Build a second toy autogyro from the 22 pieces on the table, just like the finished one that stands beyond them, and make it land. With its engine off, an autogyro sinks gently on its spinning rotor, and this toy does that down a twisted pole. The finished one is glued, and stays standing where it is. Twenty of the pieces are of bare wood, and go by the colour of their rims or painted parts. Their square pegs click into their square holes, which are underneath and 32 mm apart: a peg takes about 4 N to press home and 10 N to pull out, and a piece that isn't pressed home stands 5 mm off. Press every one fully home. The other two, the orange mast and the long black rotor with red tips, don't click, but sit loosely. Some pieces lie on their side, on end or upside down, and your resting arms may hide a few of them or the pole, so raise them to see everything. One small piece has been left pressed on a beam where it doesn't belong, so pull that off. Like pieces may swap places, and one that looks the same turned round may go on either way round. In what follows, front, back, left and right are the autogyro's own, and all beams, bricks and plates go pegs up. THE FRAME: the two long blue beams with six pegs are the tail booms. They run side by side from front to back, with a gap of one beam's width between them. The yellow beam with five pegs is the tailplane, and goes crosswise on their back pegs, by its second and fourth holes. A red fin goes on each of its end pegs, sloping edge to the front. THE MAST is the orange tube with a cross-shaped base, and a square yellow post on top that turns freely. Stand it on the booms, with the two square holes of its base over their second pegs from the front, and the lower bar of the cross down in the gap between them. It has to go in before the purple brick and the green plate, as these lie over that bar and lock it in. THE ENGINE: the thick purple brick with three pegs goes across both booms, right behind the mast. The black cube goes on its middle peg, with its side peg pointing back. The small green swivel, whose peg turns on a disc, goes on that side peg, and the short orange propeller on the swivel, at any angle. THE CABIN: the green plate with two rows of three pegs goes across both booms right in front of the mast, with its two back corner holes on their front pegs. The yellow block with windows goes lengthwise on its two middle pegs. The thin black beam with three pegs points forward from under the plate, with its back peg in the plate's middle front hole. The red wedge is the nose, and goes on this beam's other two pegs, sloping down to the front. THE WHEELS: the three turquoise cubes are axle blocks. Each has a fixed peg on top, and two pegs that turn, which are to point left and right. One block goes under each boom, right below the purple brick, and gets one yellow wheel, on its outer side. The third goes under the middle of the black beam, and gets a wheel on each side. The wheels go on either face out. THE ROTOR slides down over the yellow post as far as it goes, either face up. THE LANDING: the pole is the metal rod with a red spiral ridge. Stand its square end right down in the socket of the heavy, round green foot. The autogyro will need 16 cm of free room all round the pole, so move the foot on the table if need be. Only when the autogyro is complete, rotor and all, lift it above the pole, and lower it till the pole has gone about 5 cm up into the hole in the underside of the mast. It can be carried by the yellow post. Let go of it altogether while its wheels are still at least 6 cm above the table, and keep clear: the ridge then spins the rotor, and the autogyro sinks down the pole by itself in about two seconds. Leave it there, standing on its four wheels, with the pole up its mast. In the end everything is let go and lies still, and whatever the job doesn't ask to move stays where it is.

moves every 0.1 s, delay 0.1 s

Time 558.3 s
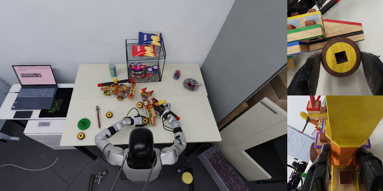C558 R524764391432510572547581534028e564746315 L510772363585546526512532406051e438741318

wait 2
L500501501
L501502501
L501502502
L501501501
L500501501
L500500501
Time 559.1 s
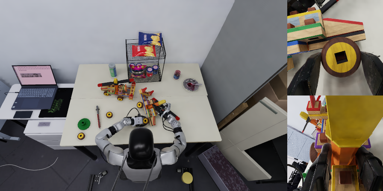C558 R524764391432510572547581534028e564746315 L510773363585546526512532406051e438741319

hold
L501500501
L501500500
hold
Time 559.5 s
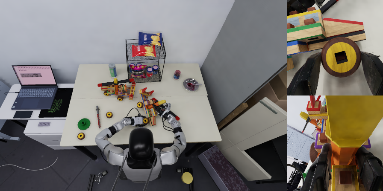C558 R524764391432509573548581534028e564746315 L510773363585546526512532406051e439741319

L501500499
L500500499
L499501499
hold
L498501500
L498501501
L499500502
L500501501
L501502501
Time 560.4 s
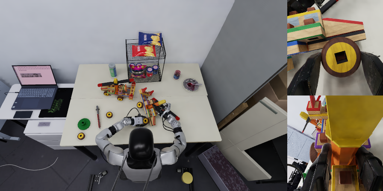C558 R524764391432509573548581534028e564746315 L510773363585546526511532406051e439741319

L501502501
hold
hold
hold
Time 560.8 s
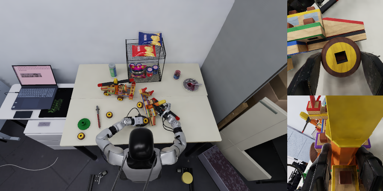C558 R524764391432510573548581534028e564746315 L510774363585546526511532406051e439741319

L501504501
L502507501
L501510501
L500510500499499500490
L500511499
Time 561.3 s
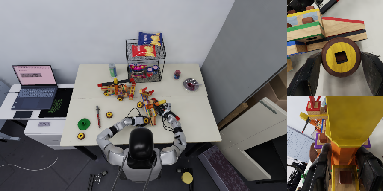C558 R524764392432509573548581534028e564746315 L511775364585545526511533406051e440742319

L500513499
L500514499
R498501499 L498514498498498502490
R497501498 L497513497497498503490
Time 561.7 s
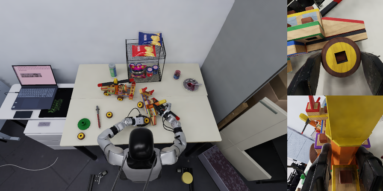C558 R525764392433509574548581534028e564746315 L513775364586543527512534407051e441743319

R497501498 L497512497497498503490
R497501499 L497512497497498503490
R497501499 L497512498497498503490
R497501499 L496512498497498503490
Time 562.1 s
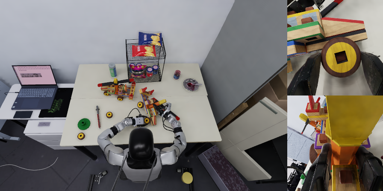C558 R525764392433509574548581534028e564746315 L513775364587542527512535407051e441744319

R498501498 L496512497497499503490
R498501498 L496512497497499503490
R498500499 L496512497497499503490
R498500499 L496512498497498503490
L496512498497498503490
L496512498497498503490
L496512497497498503490
L496507497497499503490
L495501498497499503490
L495500497496500503490
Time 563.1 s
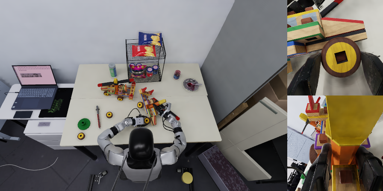C558 R524764392432509573548581534028e564746315 L513775364586543527512535407051e441743319

L495498499497500502490
R502500501 L496499501498499501515
R503500501 L496500501499499501515
R504500502 L497500502499498501513
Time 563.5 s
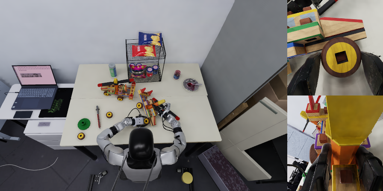C558 R523764391431509571546582535028e563746315 L512775363585546526511533406057e440742319

R507499504501503499490 L499498500
R507499505501503499490 L500498500
R506498504501503499490 L500497499
R506499504 L500498500
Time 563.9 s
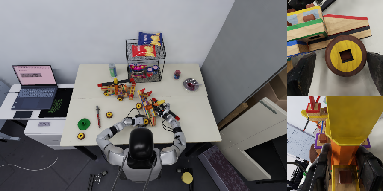C558 R523765391431509571546582534028e563747315 L511775364584547527512533406065e440742319

R503498502 L493492496
R502498501 L486486493
R501499501 L475483492498497500500
L470485492495494500500
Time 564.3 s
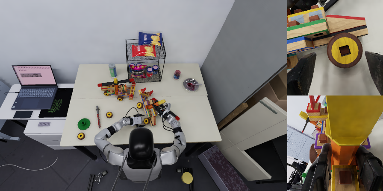C558 R524764391432510573548581534028e563747315 L507772363584547528513533406065e436739317

L471489494494493500500
L471492498493490501500
L466496502491486502500
L472499503492488502500
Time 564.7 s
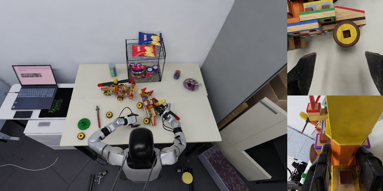C558 R524764391432510573548581534028e563747315 L495768362580550534522527406065e429734312

L471501504492487501500
L466503506491484502500
L472503505493487502500
R500489500 L473504505492487502500
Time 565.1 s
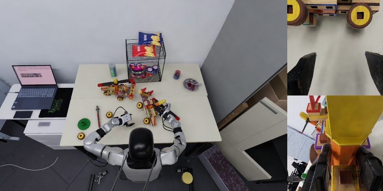C558 R524764391432510573548581534028e564746315 L484767364572556541537520409065e425729308

R500478499 L467505507491484503500
R497473495504497499490 L459507510489480504500
R493474491510494498490 L458508510488479504500e496496493
R492480488513492496490 L457510511488478504500e498498495
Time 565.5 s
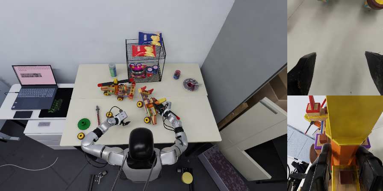C558 R524758391431508572548579537028e566745314 L474768367562563547552512416065e423725306

R493483487515492495490 L455509512488478504500
R494485487516493495490 L456508512489478504500
R493488487517493494490 L455508512489478505500
R493489487517493493490 L455508512489478505500
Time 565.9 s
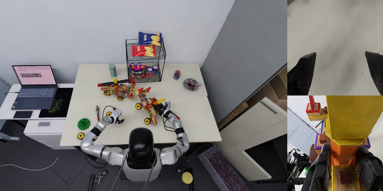C558 R521752386424499565547569555028e568745313 L461771370547572551571504429065e423725306

R494490488517494493490 L454509512488478505500
R494491488517495493490 L455510511488478504500
R494492488517495493490 L454510509488478504500
R495493489517495492490 L453511507487478505500
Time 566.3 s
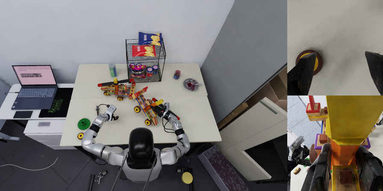C558 R518748382418493557545553572028e568745311 L448772375531580551585500448065e424724309

R495494489517495492490 L452511507487478505500
R495495489517496492490 L465509503491485504500
R495496489516496492490 L476507498495491504500
R495496490516496492490 L488505496498497503500
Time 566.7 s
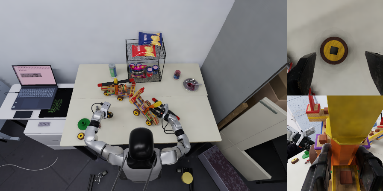C558 R516746377413489549543534584028e569745310 L436774378519586547594498466065e427724314

R496496490516496492490 L492503498499498502500
R496497490517496492490 L492503498
R495497490517496492490 L492503498
R495498491516496492490 L493502498
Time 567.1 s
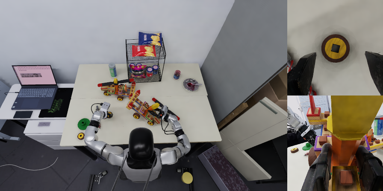C558 R514744373409488539537513592028e569745310 L436775378518587546594498467065e427724314

R496498491516496492490 L495501499
R495498492516496492490 L497501499
R496498492516497492490 L498501499
R496499493516497492490
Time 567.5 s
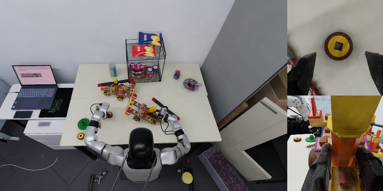C558 R511743368404490528528491596028e569745310 L434775377517587546595499468065e427724314

R496499493516497492490
R495498493516496493490
R495499494515496493490
R495500494515496493490
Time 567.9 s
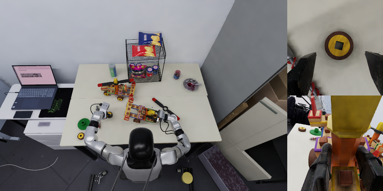C558 R509743363402495517518471594028e569744311 L434775377516587546595499468065e427724314

R495501494515496493490
R495501494515496494490
R495500495514496494490
R495500495514495495490
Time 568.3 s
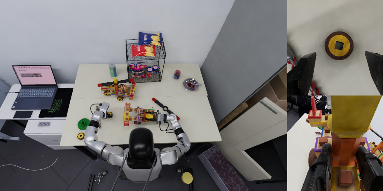C558 R507744359400503506504453588028e568744313 L434775377516587546595499468065e427724314

R495500495514495495490
R495501495514495495490
R494501494514495495490
R493502494513495496490
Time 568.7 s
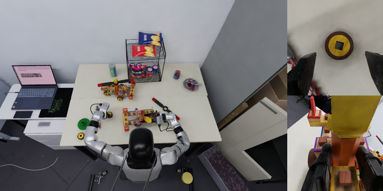C558 R506745355401513496489438578028e568743315 L434775377516587546595499468065e427724314

R493501495513494496490
R492502494513493496490
R493502495513494497490
R492504494512494497490
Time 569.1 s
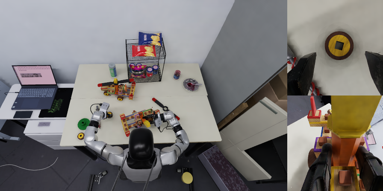C558 R504746351404523486474427563028e566742317 L434775377516587546595499468065e427724314

R492504494511493497490
R491504494511492497490
R491504494511492497490
R491506493510492497490
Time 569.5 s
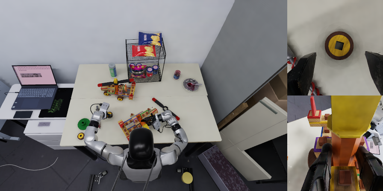C558 R502749347409534478459421546028e565741319 L434775377516587546595499468065e427724314

R491508493509492497490
R492504496505496500490
R494505500502499502490
R495505502499501503490
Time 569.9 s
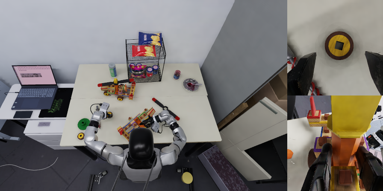C558 R500753343415544472449420531028e563741321 L434775377516587546595499468065e427724314

R495506502499501504490
R495506502498502504490
R494504502498502504490e499500501
R494504502498502504490e499499501
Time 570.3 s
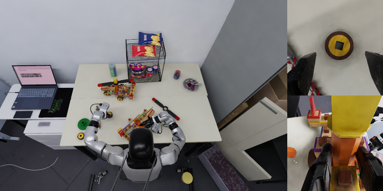C558 R500756343416546471447420528028e562742321 L434775377516587546595499468065e427724314

R495505502498502503490
R496505502498502503490
R496504502497502502490
R496503501497502502490
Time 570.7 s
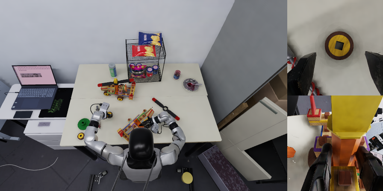C558 R500757343415545472448418526028e561742321 L434775377516587546595499468065e427724314

R496502501497502502490
R496502500497502502490
R496502501496502502490
R497502501497502502490
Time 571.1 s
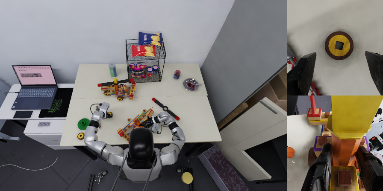C558 R499757343415544472449418526028e561742322 L434775377516587546595499468065e427724314

R499501501498502501490
hold
hold
hold
